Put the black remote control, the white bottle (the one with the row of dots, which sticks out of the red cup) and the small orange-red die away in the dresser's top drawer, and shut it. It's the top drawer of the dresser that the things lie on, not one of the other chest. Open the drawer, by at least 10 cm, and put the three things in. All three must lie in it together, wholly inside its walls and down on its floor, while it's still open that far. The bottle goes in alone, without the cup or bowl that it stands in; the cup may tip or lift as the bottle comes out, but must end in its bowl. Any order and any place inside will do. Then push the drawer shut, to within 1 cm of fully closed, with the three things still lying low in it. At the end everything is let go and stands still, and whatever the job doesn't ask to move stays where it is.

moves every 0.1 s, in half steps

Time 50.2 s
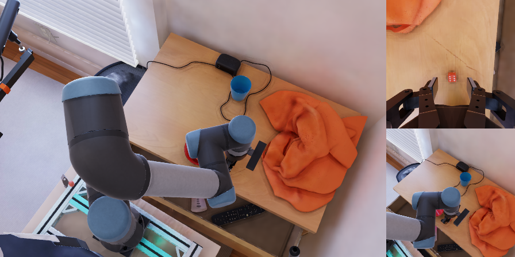C568 R528823348500600500454500411045

R496534503500484500500
R496534503500492500500
R496532500
R496528500
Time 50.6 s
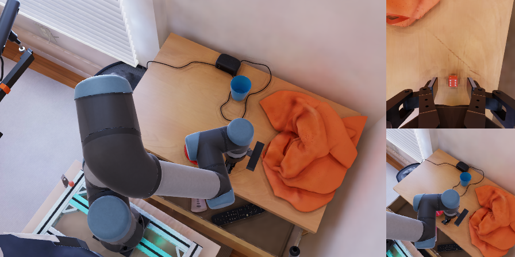C568 R528828348501600500459501409045

R496522498
R496518498
R496510498500500500460
R496504498500500500460
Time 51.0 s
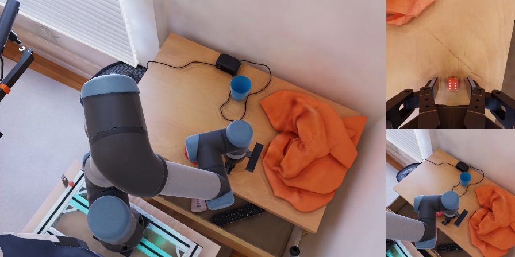C568 R528831348501600500459501409036

R498498499499500502460
R498496499499500502472
R498496499500500500486
R498496499500500500486
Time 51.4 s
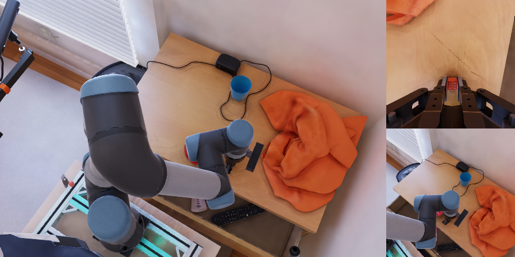C568 R527830348500600500459500409014

R498496499500500500486
R498494499
R500488500
R498482499
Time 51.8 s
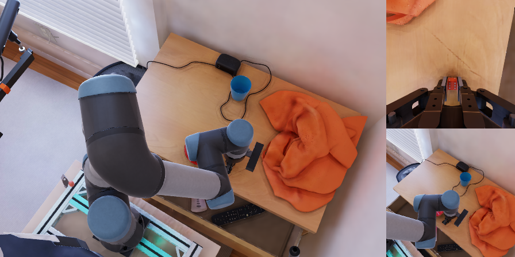C568 R527829348500600500459500409014

R500464500
R500452500
R501426470
R500410440
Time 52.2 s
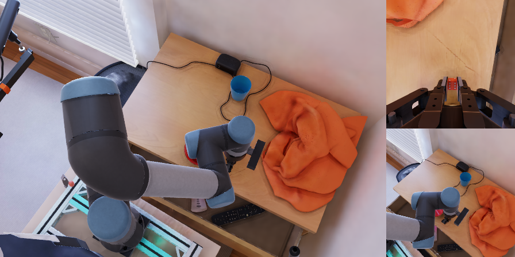C568 R527820345500600500459500409014

R500398418
R500400418
R501436447
R502470477
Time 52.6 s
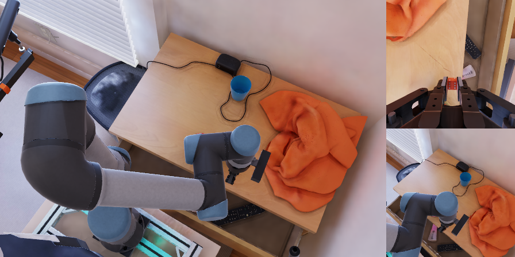C568 R527805333500600500459500409014

hold
hold
R501500498500504500490
R502506496500510500490
R504514491503520499490
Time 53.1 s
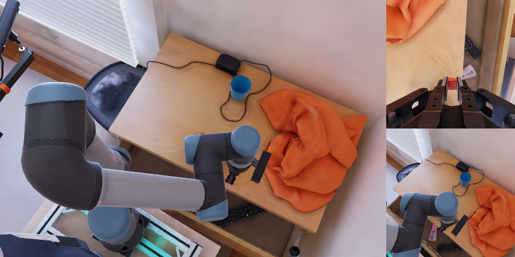C568 R527805333500600500456500410014

R505526485503530499490
R506534478503542499490
R505540476502550501490
R504544473504558502490
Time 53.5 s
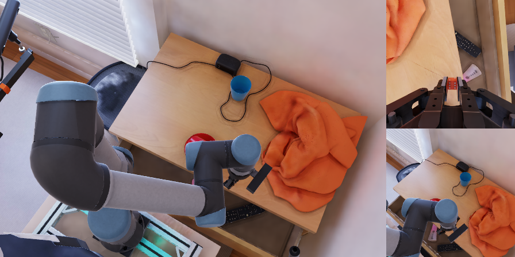C568 R529811329502600502434502425014

R503550470505562503490
R500552467505566503490
R499552466505570503490
R496552467505572503490
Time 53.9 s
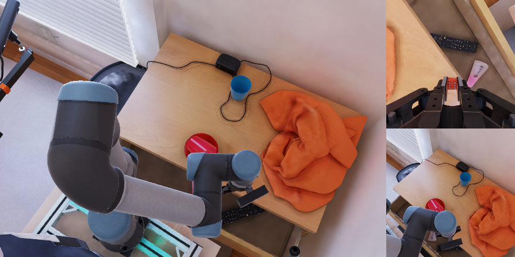C568 R530819323502600504409504459014

R493552468505572503490
R491550467505570503490
R491546469505570503490
R490542471505566503490
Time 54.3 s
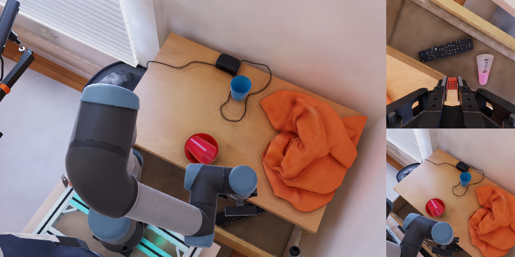C568 R529827317504600506400503502014

R488538474505562503490
R488534479505554503490
R488530483505548503490
R489524486504538502490
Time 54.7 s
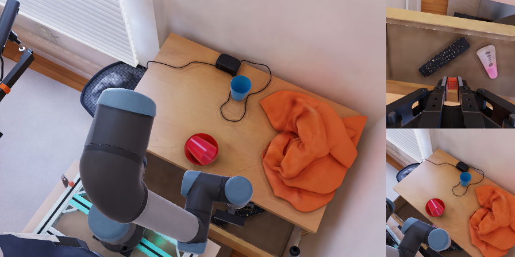C568 R528832313505600507405502533014

R490518489503530504490
R492512494501518503490
R494508499501508503490
R496504500
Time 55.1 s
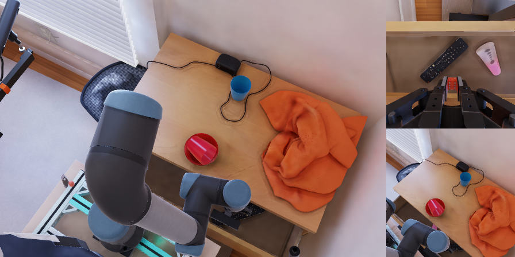C568 R527834312505600508411501545014

R496504500
R496502500
R496502503
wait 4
R502512496
R506522492
R510530489497500501490
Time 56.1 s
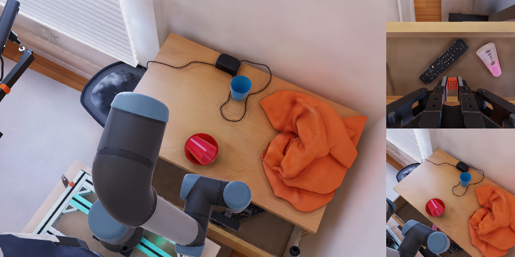C568 R527837311504600508411500545014

R510530489
R510530489495500502490
R510530489
R512530488495500502490
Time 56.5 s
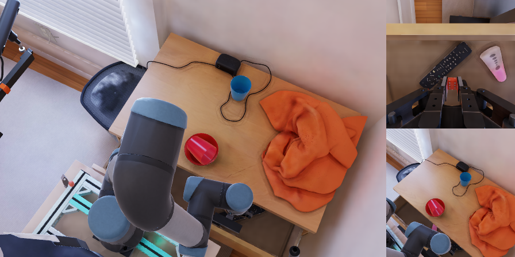C568 R529843310503600505411500545014

R511518492
R511518492
R511520492497500501490
R512530488
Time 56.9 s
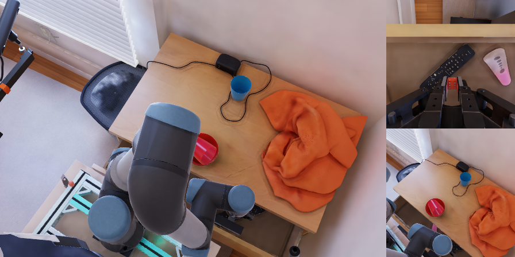C568 R530847308502600504411500545014

R512524488495500502490
R511524487
R512526488495500502490
R511530487
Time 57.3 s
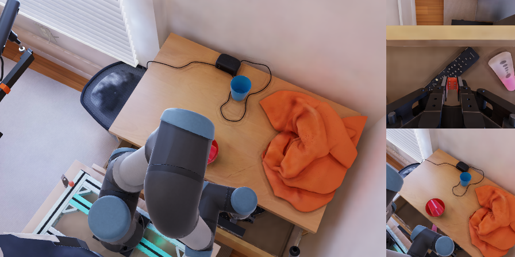C568 R531852306501600502411500545014

R511524490495500502490
R510524489
R512526488495500502490
R511530486
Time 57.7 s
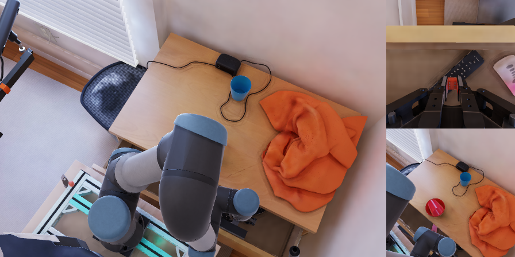C568 R533857305500600499411500545014

R511524487495500502490
R511524487
R511526487493500501490
R511530486495500502490
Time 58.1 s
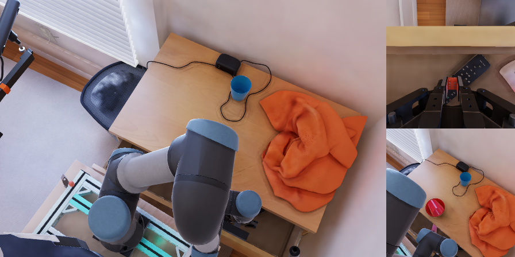C568 R534861303499600497411500545014

R511524487494500504490
R511524487495500502490
R509526486492500503490
R507530486492500503490
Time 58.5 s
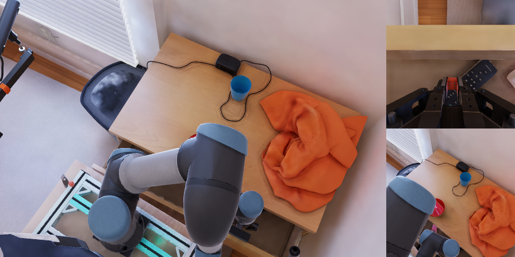C568 R535865301497600493411500545014

R508524488495500502490
R508524488495500502490
R509526486494500504490
R510530483491500505490
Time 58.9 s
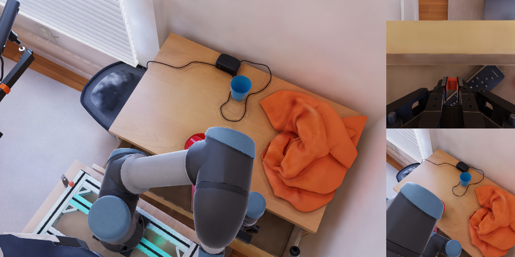C568 R536871298495599489411500545014

R509524486494500504490
R507524486493500501490
R507524486492500503490
R506530483491500505490
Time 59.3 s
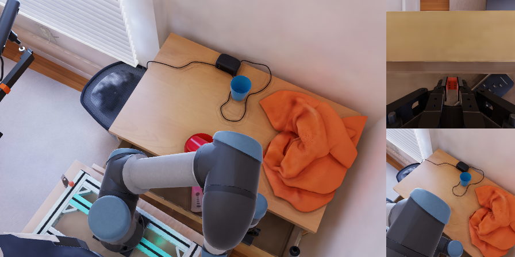C568 R537875296493599485411500545014

R507524486494500504490
R507524486492500503490
R507524486492500503490
R507524486491500505490
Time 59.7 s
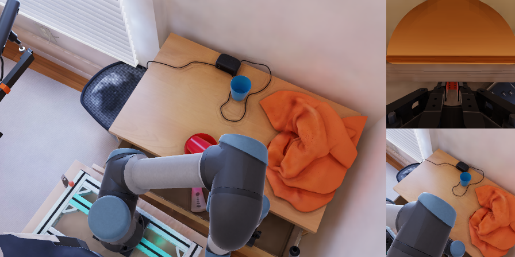C568 R538880293490598480411500545014

R503520488494500504490
R503516488494500504490
R503510493496500500521
R504504497497500501521
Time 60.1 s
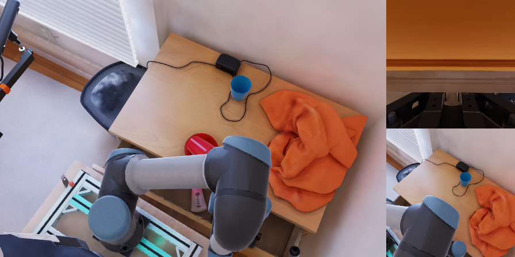C568 R538882291488597478411500545014

R502500501500500500521
R500500500500500500512
hold
hold
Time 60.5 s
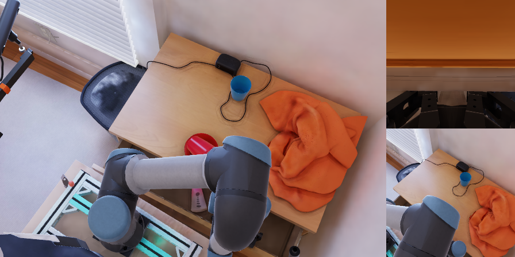C568 R538882291489597477411500545035

hold
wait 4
R505486504504500497500
R506470510509500495500
R510444511509500495500
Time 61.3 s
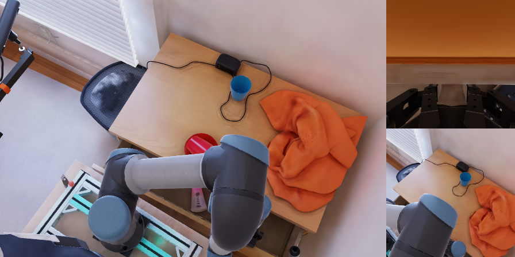C568 R539879293490598480411500545035

R508430511509500495500
R508402506506500496500
R505386504
R501370494496500503500
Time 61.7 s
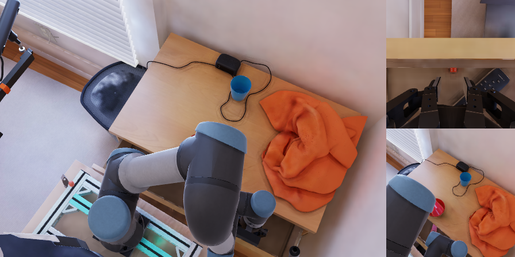C568 R540861294492598483411500545035

R495370487488500507500
R491370473477500511500
R488372465472500513500
R491418473480500508500
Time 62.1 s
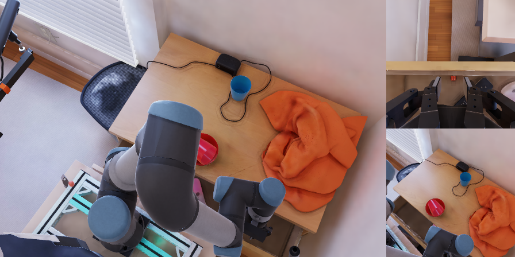C568 R538839289485594470411500545035

R496464489494500504500
hold
hold
hold
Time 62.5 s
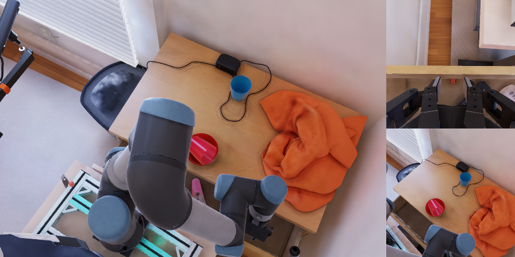C568 R538837288484594469411500545035

hold
R496500489504500497500
R493500479509500495500
R487502472512500493500
R488502474512500493500
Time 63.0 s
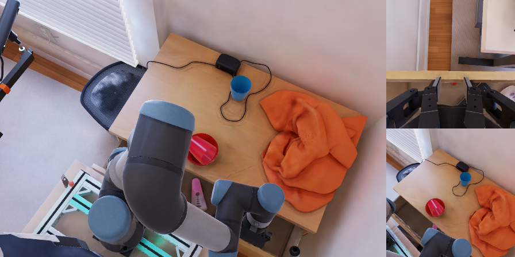C568 R537837285487595473411500545035

R485504475512500493500
R488506474515500492500
R486508473517500493500
R487508476517500493500
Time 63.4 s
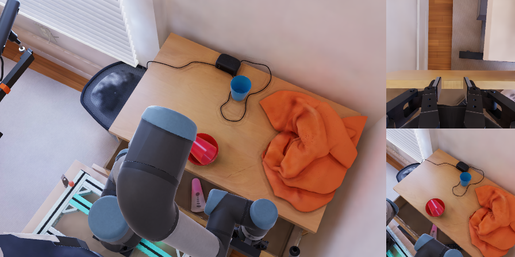C568 R535838280492598483411500545035

R488514479518500491500
R492520480520500490500
R493526481523500489500
R494522486518500491500
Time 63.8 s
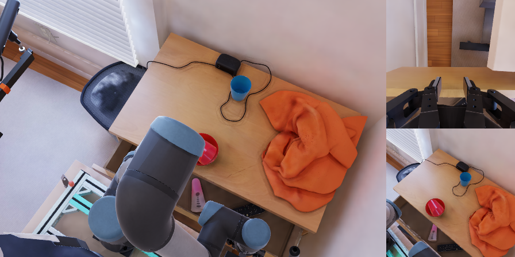C568 R534841276499600496411501545035

R495526493512500494500
R497528501
R498536504
R498526504
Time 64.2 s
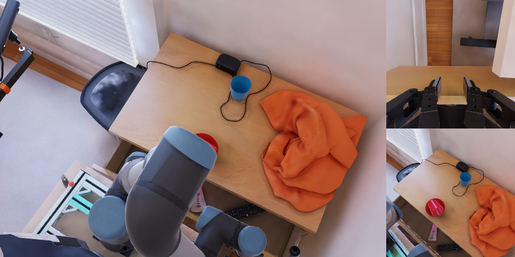C568 R534846276500600499411501545035

R502520510
R504514515
R507512521
R509506522
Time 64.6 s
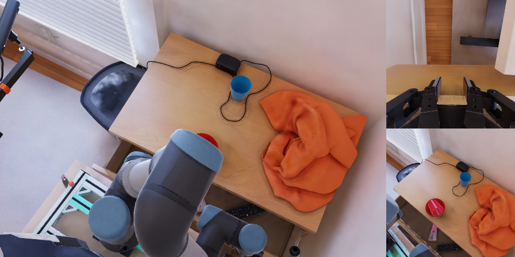C568 R534848278500600499411501545035

R512502526
R515502529
R513502528
R513502528
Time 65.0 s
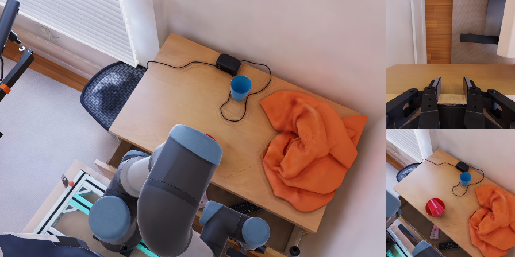C568 R537848283500600499411501545035

R512502530
R515502534
R514502531
R514504531503500499500
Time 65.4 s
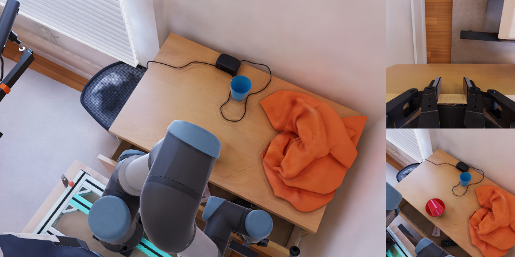C568 R539848287500600499411501545035

R514504531
R516502532
R514502531
R514502531503500499500
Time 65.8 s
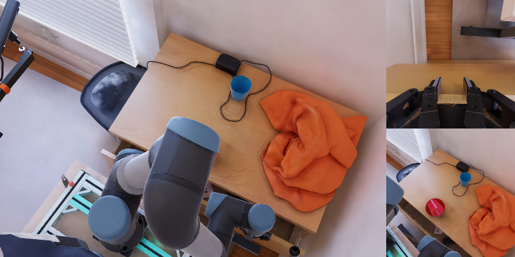C568 R542848292501600500411501546035

R514502531
R516502532
R516502532503500499500
R516502532
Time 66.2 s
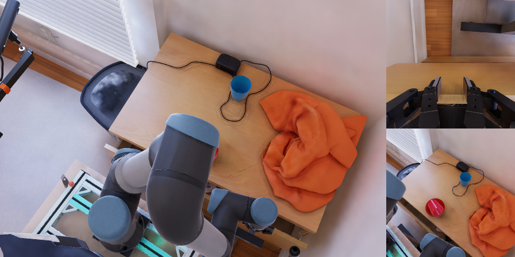C568 R545848298502600501411501546035

R514502531504498500500
R516502532
R511502523
R511502523503500499500
